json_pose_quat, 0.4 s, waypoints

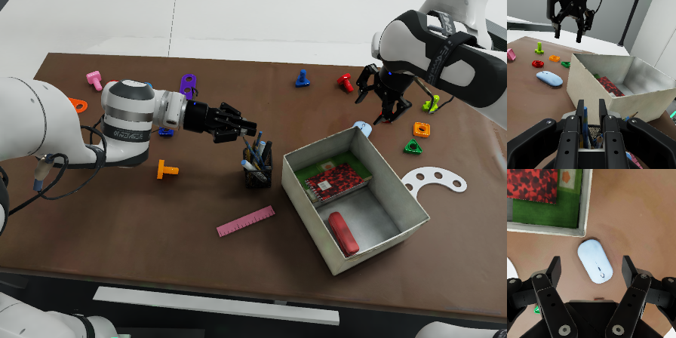R 577 -266 179, -2 24 -97, 80 58 12, 71. L 496 26 184, -3 -97 -23, -97 -3 23, 21. Camera -8 -38 847, 51 6 -86, 9 -100 -2
{"right": {"position": [0.577, -0.266, 0.179], "rotation": [0.064, -0.446, -0.887, -0.102], "gripper": 0.071}, "left": {"position": [0.496, 0.026, 0.184], "rotation": [0.493, 0.612, -0.492, 0.375], "gripper": 0.021}}

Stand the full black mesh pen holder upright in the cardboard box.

{"right": {"position": [0.619, -0.281, 0.118], "rotation": [0.018, -0.290, -0.957, -0.023], "gripper": 0.083}, "left": {"position": [0.484, 0.072, 0.213], "rotation": [0.445, 0.632, -0.524, 0.357]}}
